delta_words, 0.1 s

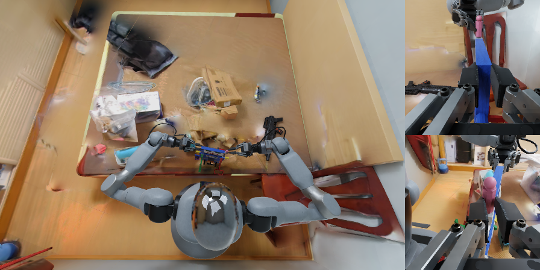R 161 1001 234, -97 24 -6, -7 -4 100, 13. L 12 1027 263, 98 0 -20, -20 2 -98, 16. Camera 1454, 1 95 32, 100 -1 0

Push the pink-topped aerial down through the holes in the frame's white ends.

R down 2 tipaway 0 close 13 L right 0 tipaway 0 close 16
